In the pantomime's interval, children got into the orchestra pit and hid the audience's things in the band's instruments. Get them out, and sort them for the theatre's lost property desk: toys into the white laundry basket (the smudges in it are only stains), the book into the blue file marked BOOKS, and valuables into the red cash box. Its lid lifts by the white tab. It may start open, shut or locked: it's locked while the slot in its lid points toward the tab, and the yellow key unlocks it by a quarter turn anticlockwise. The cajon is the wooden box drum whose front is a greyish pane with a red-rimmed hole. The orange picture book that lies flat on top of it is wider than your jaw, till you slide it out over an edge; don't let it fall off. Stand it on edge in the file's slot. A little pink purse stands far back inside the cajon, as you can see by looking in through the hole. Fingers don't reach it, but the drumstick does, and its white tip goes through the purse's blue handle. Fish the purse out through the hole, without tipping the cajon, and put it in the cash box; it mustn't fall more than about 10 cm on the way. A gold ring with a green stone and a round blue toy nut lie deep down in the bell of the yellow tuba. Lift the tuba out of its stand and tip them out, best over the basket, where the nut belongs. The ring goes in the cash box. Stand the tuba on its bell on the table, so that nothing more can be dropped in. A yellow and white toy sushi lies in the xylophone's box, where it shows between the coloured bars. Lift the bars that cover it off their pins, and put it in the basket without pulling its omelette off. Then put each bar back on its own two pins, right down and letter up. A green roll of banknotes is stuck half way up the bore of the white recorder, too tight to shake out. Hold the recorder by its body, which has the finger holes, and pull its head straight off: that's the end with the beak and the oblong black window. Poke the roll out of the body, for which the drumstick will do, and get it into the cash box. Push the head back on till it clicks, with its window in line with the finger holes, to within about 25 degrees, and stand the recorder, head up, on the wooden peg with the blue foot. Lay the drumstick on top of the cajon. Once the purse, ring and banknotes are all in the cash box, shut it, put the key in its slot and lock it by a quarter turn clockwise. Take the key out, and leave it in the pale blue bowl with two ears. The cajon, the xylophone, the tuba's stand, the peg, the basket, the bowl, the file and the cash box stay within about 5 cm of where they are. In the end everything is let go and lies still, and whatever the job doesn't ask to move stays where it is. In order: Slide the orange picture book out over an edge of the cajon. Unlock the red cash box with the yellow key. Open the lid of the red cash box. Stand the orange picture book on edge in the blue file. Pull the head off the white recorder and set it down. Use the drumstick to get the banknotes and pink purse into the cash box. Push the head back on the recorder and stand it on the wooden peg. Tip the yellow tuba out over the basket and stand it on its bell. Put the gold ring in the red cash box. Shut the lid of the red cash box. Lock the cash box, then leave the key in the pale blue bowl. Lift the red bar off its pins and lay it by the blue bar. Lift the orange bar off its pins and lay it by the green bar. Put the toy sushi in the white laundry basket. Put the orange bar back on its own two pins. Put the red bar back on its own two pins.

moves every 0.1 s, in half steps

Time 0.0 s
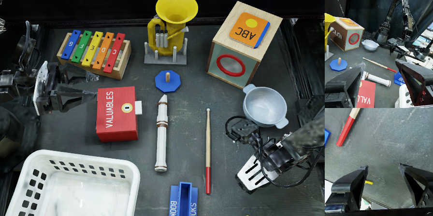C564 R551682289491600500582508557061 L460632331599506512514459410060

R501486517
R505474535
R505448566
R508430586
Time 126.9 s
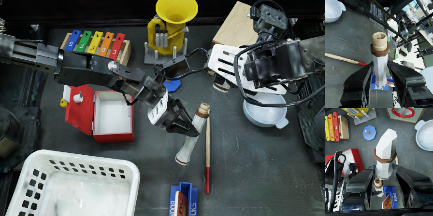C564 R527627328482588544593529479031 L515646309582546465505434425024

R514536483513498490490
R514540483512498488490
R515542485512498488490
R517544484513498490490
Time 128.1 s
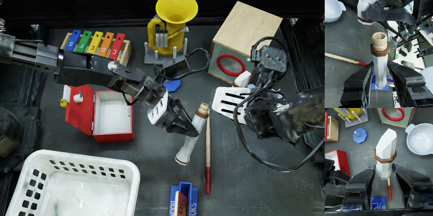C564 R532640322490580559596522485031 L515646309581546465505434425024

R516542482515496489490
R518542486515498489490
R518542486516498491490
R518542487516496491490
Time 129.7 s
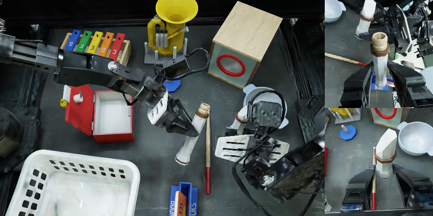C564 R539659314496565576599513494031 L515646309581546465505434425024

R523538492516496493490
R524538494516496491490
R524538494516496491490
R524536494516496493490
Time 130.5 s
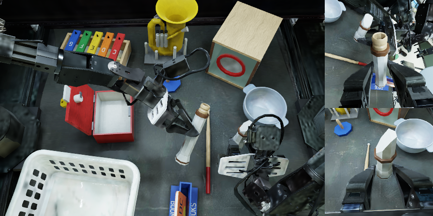C564 R542670311497556583600508498031 L515646309581546465505434425024

R524534496516496493490
R523532498515496495490
R522528499515496495490
R522526499515496493490
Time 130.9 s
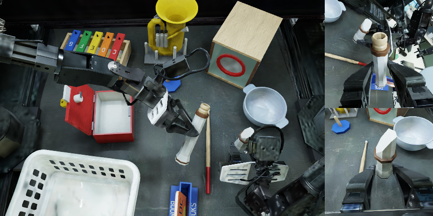C564 R544674310497551586600506500031 L515646309581546465505434425024

R521524502513498494490
R521520502513498494490
R519518503511498495490
R517516503509498496490
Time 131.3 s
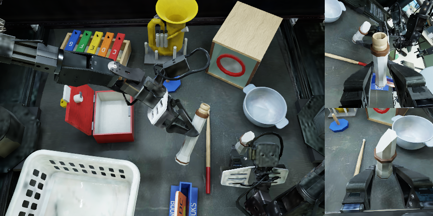C564 R545677310497548588600504501031 L515646309581546465505434425024

R515516504508498499490
R512516503506498499490
R512516503505498498490
R512516503505498498490
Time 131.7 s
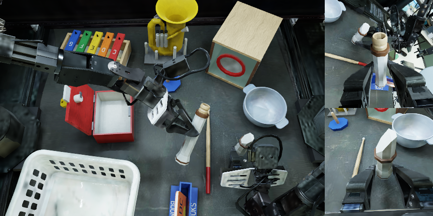C564 R545679309497547588600504501031 L515646309581546465505434425024

R512516503505498498490
R512514503
R512514503
R513514505
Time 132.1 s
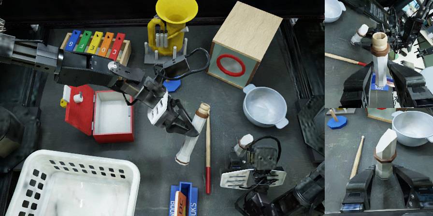C564 R545681309497547588600504501031 L515646309581546465505434425024

R512514503
R512516503
R512516503
R511514504
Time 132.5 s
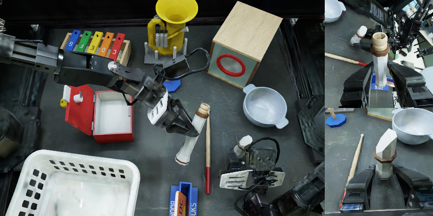C564 R545683309497547588600504501031 L515646309581546465505434425024

R511508504
R512506503
R512504503
R511504504
R513504505
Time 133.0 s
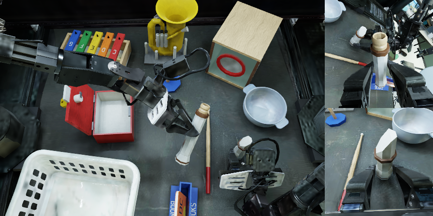C564 R546684309497547588600504502031 L515646309581546465505434425024

R511502504
R509502505
R503500503
hold
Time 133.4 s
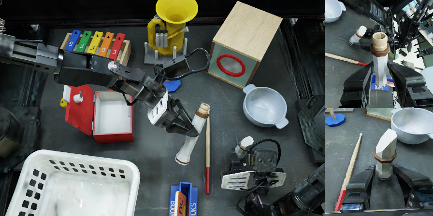C564 R547684310497546589600503502031 L515646309581546465505434425024

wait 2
R500502500
R500504500
R498506496
R496508495498500501490
R493508494
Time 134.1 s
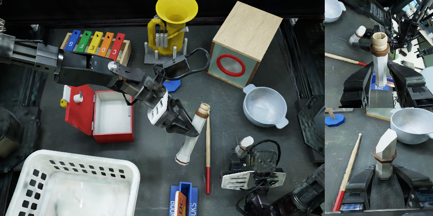C564 R547685310497545589600503502031 L515646309581546465505434425024

R492508492497500503490
R491508491
R492510492
R492510492
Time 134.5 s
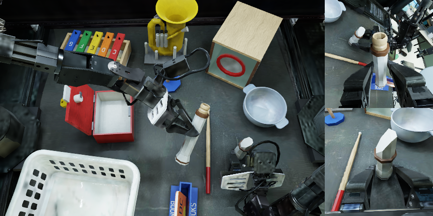C564 R547686310497545589600503502031 L515646309581546465505434425024

R495510494
R492512492
R492510492
R495510494
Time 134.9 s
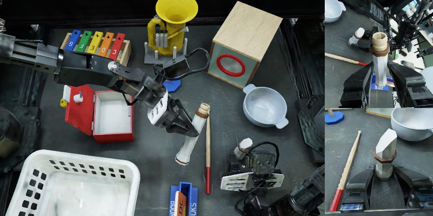C564 R547687310497545589600503502031 L515646309581546465505434425024

R500500500500500500490
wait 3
R497502499498500501516
R499502498500500500516
R499502498500500500514
